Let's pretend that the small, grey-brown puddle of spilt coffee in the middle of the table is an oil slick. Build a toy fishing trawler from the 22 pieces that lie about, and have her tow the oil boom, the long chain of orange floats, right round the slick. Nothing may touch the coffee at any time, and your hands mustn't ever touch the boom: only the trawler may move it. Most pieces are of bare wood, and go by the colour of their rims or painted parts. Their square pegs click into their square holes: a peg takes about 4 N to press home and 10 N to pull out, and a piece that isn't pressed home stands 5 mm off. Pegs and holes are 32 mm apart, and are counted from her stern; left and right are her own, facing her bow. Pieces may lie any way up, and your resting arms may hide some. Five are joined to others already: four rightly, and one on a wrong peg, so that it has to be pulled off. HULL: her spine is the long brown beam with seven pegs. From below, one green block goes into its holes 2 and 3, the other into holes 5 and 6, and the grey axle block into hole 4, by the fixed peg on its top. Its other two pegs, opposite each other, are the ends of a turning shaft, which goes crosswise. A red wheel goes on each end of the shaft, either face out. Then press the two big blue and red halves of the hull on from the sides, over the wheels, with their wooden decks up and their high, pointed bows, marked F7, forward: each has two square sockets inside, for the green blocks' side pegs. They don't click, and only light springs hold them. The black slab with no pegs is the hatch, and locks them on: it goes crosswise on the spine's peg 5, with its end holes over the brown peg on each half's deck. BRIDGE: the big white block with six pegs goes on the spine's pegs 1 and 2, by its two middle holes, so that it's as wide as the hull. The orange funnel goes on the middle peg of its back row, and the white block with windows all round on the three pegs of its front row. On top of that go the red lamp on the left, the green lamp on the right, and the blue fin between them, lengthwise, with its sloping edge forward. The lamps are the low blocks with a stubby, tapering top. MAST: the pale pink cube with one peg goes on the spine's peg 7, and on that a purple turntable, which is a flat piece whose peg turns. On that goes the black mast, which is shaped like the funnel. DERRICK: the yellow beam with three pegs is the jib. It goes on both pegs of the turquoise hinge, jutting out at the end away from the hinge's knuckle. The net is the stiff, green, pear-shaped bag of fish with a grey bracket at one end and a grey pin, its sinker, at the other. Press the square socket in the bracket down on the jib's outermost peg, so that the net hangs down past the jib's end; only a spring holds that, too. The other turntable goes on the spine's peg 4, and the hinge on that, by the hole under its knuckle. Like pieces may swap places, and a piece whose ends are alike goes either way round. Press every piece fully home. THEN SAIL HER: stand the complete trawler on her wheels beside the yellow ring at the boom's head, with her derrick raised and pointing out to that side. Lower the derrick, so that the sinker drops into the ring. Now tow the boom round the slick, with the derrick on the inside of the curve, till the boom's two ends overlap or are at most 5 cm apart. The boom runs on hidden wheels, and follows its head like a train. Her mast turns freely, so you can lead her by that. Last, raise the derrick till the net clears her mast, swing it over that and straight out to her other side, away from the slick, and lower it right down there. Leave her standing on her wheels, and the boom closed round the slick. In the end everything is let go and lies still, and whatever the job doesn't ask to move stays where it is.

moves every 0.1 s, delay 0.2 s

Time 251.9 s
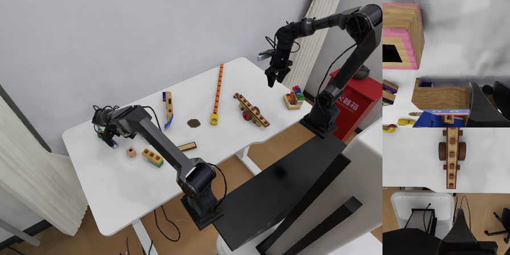C549 R589671465502599489583504556051 L426724436534588534427502569023

L502499506
L502499506502501500477
L502499505501501500477
L502500503501500500489
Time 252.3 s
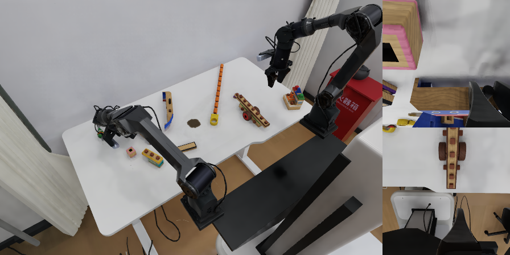C549 R589671465502599489583504556051 L426724436534588534427502568023

L502500502501500500489
L502500502500500500489
hold
hold
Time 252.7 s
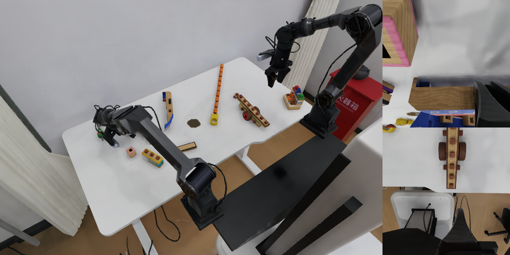C549 R589671465502599489583504556051 L427724438534587535427501568012

hold
hold
R498501502501503500473 L500491499
R497501504501506499473 L500483499
R493503508502512499486 L501469499499503504490
